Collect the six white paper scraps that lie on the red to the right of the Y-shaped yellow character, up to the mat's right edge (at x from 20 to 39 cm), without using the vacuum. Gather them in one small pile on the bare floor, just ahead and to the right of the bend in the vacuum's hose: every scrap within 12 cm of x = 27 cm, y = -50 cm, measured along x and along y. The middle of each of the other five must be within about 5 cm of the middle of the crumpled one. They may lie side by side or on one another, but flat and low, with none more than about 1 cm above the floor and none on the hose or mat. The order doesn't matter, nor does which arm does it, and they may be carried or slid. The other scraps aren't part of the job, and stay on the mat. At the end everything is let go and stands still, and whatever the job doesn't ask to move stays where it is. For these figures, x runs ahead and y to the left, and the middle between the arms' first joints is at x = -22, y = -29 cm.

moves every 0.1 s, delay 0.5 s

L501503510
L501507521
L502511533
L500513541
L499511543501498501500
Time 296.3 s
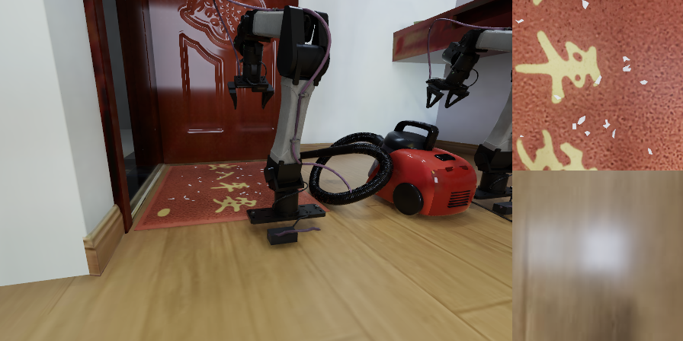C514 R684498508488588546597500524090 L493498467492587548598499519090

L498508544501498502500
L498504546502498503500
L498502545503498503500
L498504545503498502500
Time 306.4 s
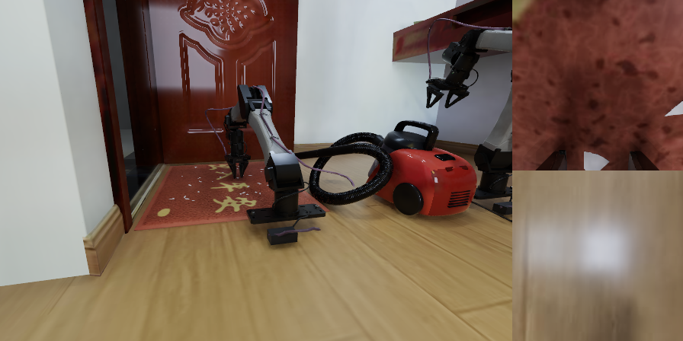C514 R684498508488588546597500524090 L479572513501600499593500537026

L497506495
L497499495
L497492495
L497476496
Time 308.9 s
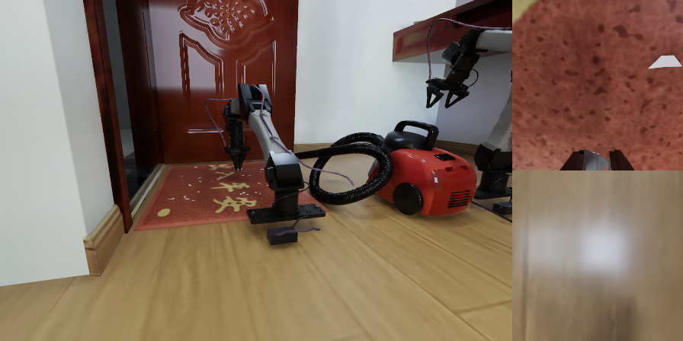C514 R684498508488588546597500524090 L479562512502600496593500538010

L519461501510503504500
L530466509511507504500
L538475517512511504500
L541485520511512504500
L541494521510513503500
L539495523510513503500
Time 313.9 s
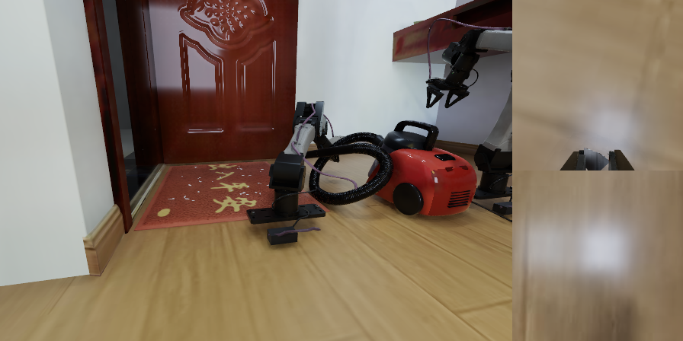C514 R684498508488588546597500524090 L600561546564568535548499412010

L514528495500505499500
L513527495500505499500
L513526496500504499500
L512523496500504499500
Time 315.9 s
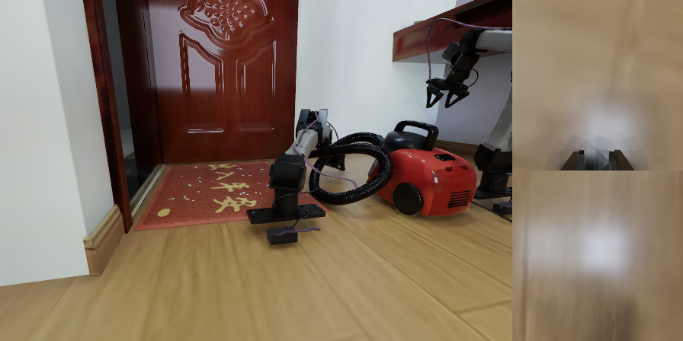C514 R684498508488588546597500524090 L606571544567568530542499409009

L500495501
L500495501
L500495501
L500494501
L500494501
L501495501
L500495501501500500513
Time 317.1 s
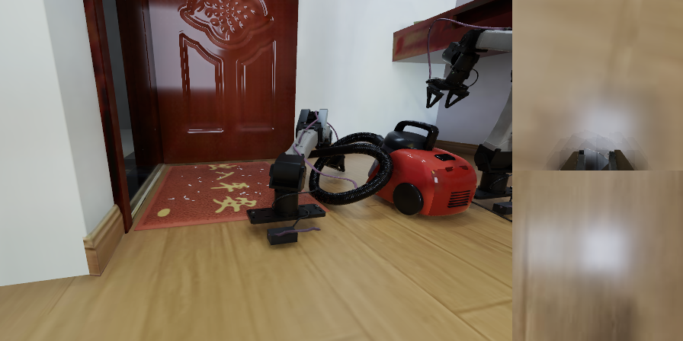C514 R684498508488588546597500524090 L605572543567569530542498409014

L493496504500498499500
L487493507500497498500
L476481510500496498500
L464470515501494498500
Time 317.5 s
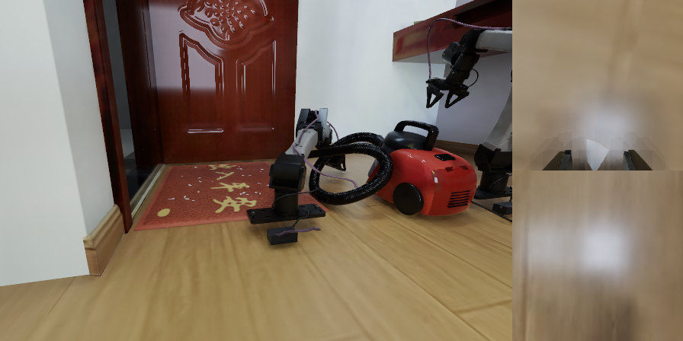C514 R684498508488588546597500524090 L606570544567568530542499409021

L450461515500492498500
L442459511498492499500
L446469503496494502500
L453480496494496504500
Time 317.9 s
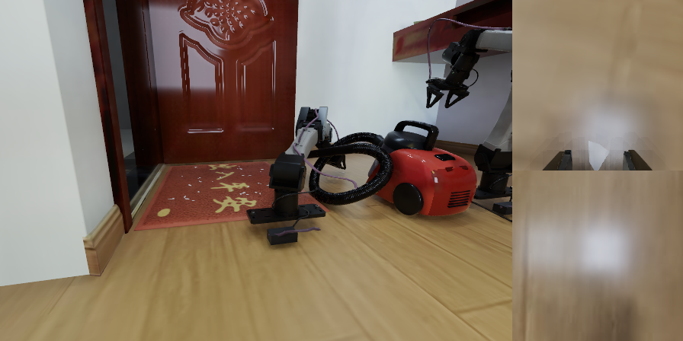C514 R684498508488588546597500524090 L605568544567568531543499409021

L459492490492497505500
L473502488492499505500
L470502488492499505500
L464500488492498506500
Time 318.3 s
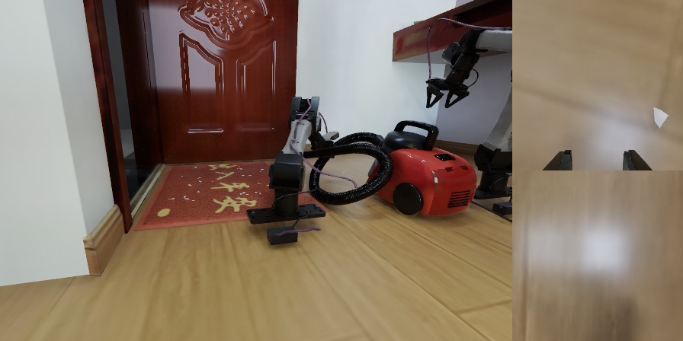C514 R684498508488588546597500524090 L587551551564565541552502415021

L456495488492497507500
L463494491495497506500
L463492490496497506500
L463493488495498506500
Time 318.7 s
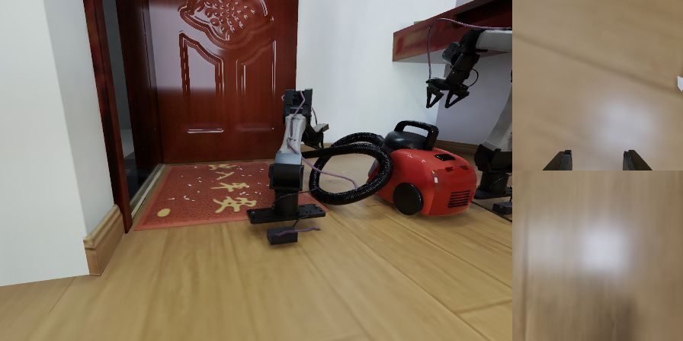C514 R684498508488588546597500524090 L578546550561569540555501416021

L458497484493498507500
L464503487493498506500
L462505485493498506500
L462504483493499507500
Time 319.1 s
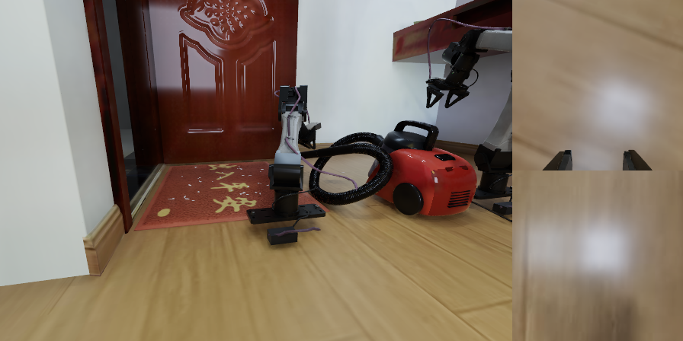C514 R684498508488588546597500524090 L566543548555574539558500418021

L457503480492499507500
L465504484493500506500
L463507482493500506500
L463508481492500507500
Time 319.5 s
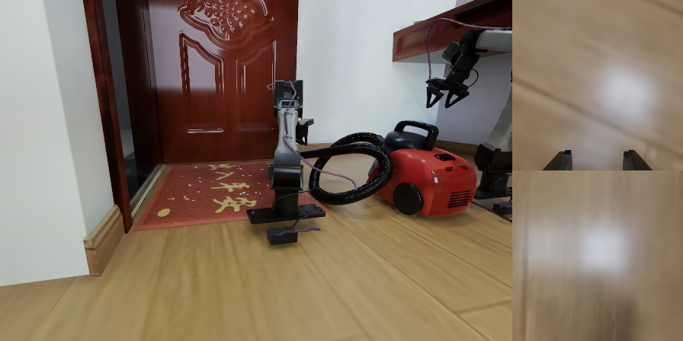C514 R684498508488588546597500524090 L555539545550578538560500420021

L458506478492500507500
L466505482493500506500
L464508481493501506500
L464511479492501507500
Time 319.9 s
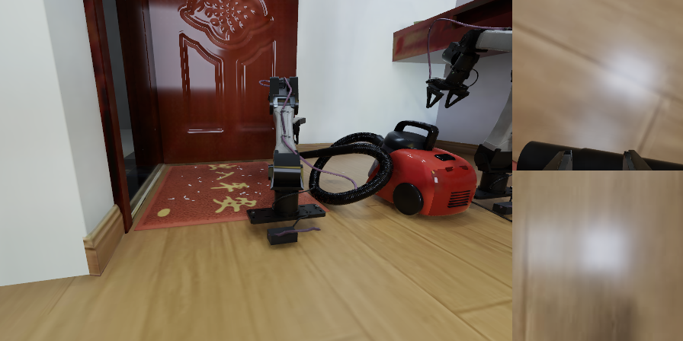C514 R684498508488588546597500524090 L545538542546581536561500421021

L459512476491502508500
L466511479492501507500
L465514478491502507500
L465516477491503507500
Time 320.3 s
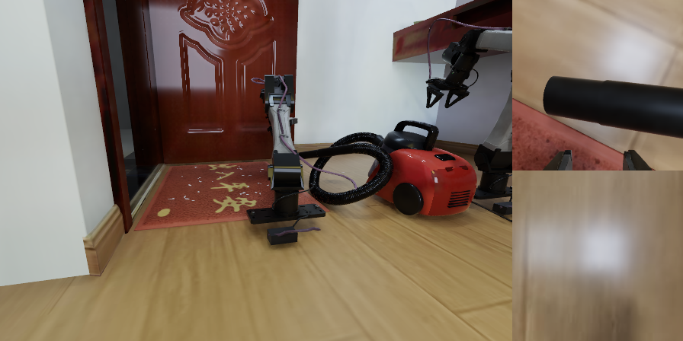C514 R684498508488588546597500524090 L532537538540585533562501422021

L460518475490503508500
L467517479491502506500
L467521478491503507500
L467525478490504507500
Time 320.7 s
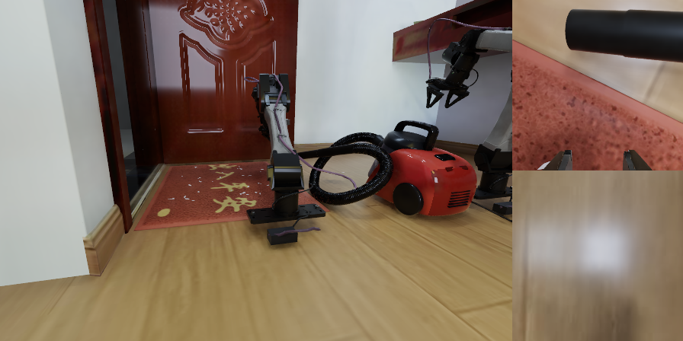C514 R684498508488588546597500524090 L522538535535589530562502421021

L463529475489505508500
L469524480490504506500
L469532480489504507500
L471538480488506508500
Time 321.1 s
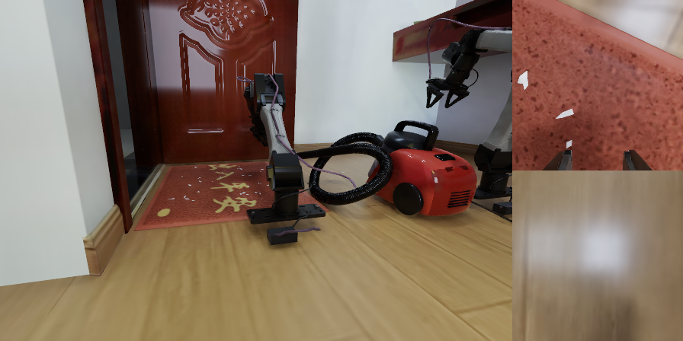C514 R684498508488588546597500524090 L510540531528592527560504420021

L467547480486507510500
L473545482487505507500
L476552484486505507500
L480555485485505507500
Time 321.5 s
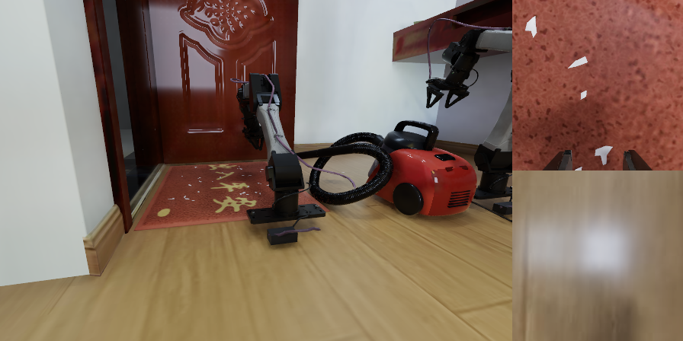C514 R684498508488588546597500524090 L500543527522595523558507419021

L482556488486505507500
L486550488487504505500
L488544489488503504500
L490541490489502504500
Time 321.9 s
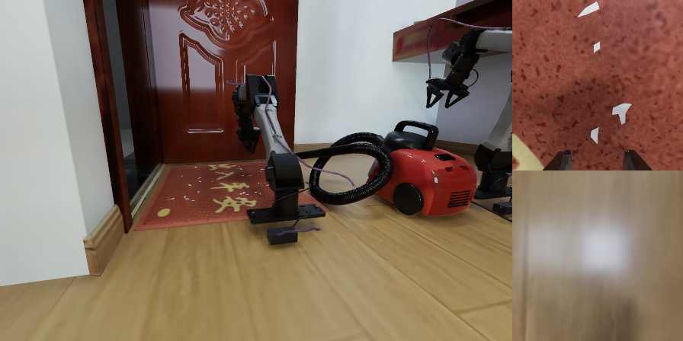C514 R684498508488588546597500524090 L493546525514597519553509416021

L491541490489502504500
L492539491490502503500
L493536493491501502500
L495535494491501502500
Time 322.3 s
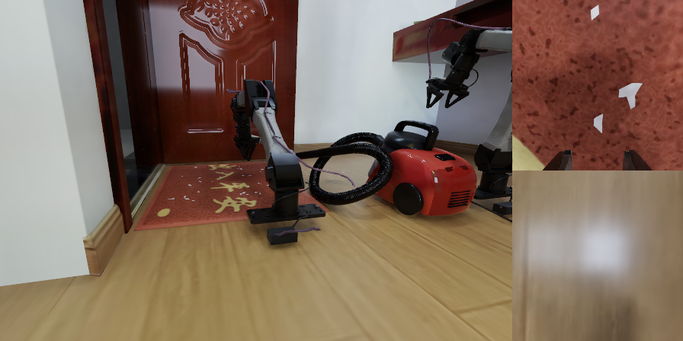C514 R684498508488588546597500524090 L489554524507599513549508413021

L496534495491501502500
L497531495491501501500
L498529494492501500500
L499528492491501500500
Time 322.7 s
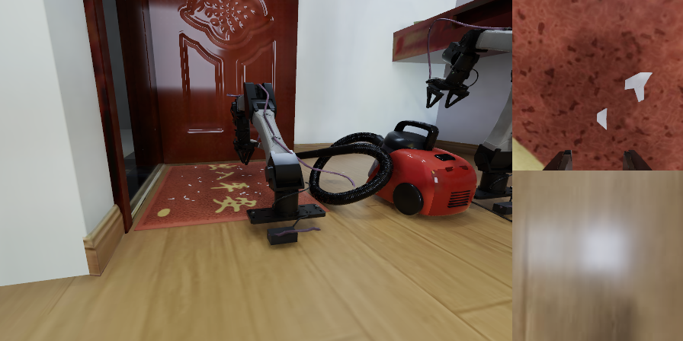C514 R684498508488588546597500524090 L487558524503599510547508412021

L501528490491501499500
L502528490491501499500
L502527488490501498500
L502527488491501498500
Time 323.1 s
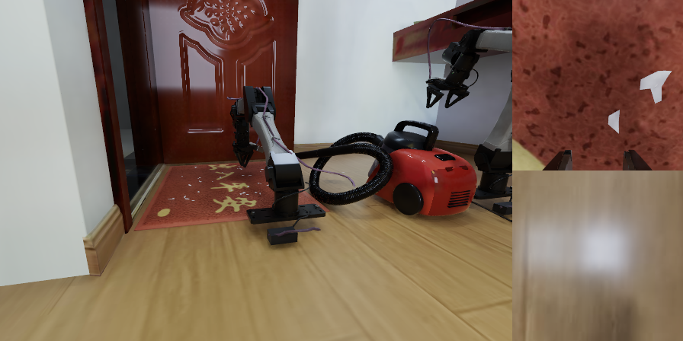C514 R684498508488588546597500524090 L485561526500600510546509412021

L502527488491501498500
L504527487490500498500
L503525487491500498500
L502518490493500499500
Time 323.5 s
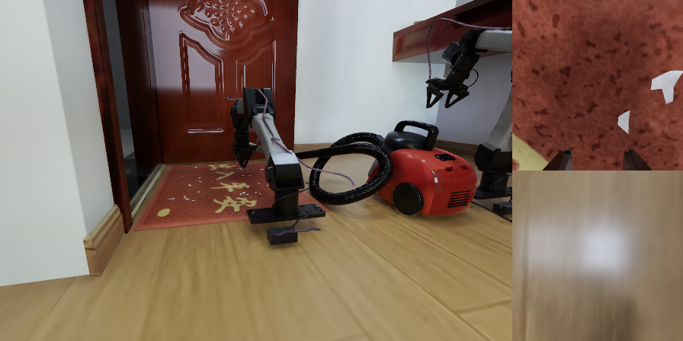C514 R684498508488588546597500524090 L484561526499600510546509412021

L501505495
L501497499
L500497500
L500497500
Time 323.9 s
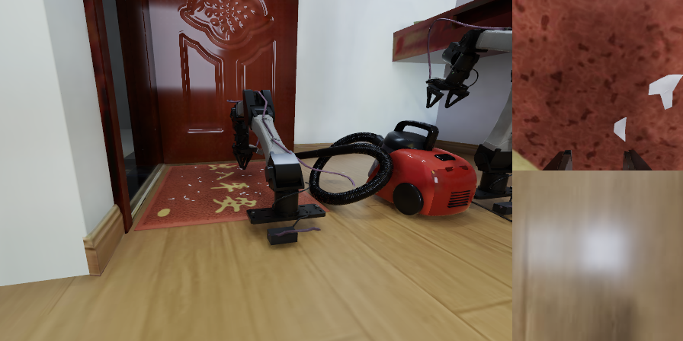C514 R684498508488588546597500524090 L484565525500600506545505411021

L500497500
L500497501
L500497501
L500497501
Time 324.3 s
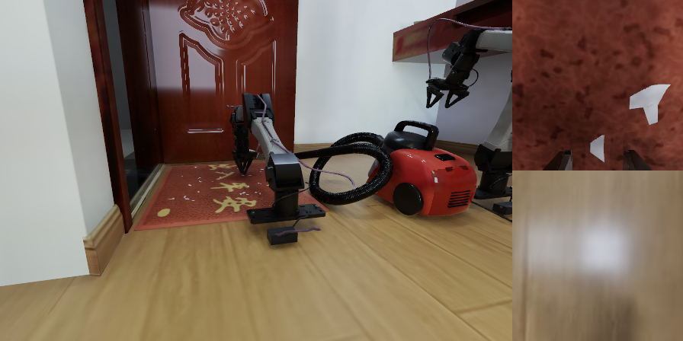C514 R684498508488588546597500524090 L485569523500600501545501411021

L500497500
L500497500
L500497500
L499497501
L499496501
L500496502
L500496502
L500496502
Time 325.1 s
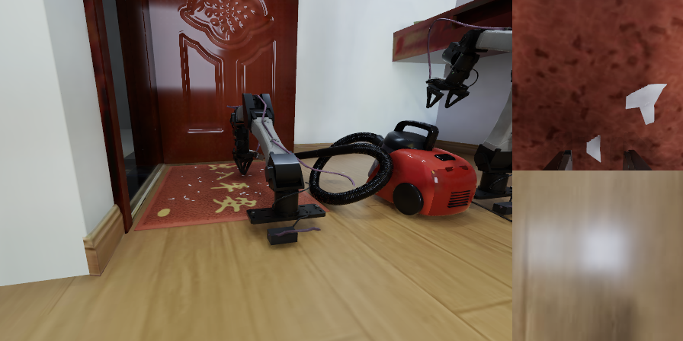C514 R684498508488588546597500524090 L485569523500600500545500411021

L499496501
L497498503
L496500505502499500500
L497504504501499500500
L498508503
L498508503500500500500
L498511502
L499514500498500499500
L499517499
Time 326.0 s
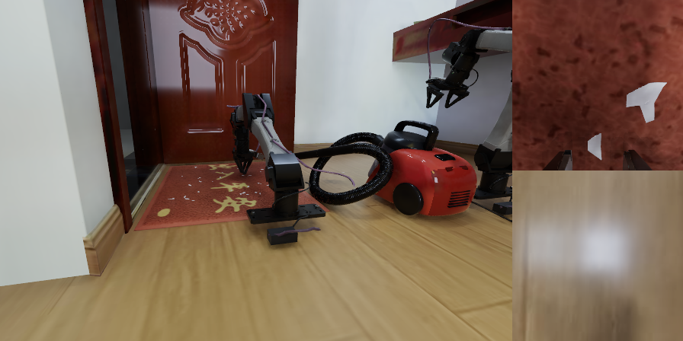C514 R684498508488588546597500524090 L485569523500600501545501411021

L499518499497500499500
L499517499497500499500
L499517499497500499500
L499518498497500499500
L500519497496500499500
L500519497496500499500
L500518497496500499500
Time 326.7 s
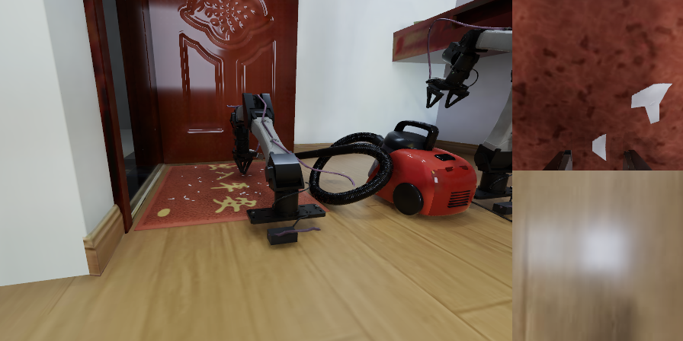C514 R684498508488588546597500524090 L484569523500600502545502411021

L500512497497500499500
L500506497
L500505498
L500505498
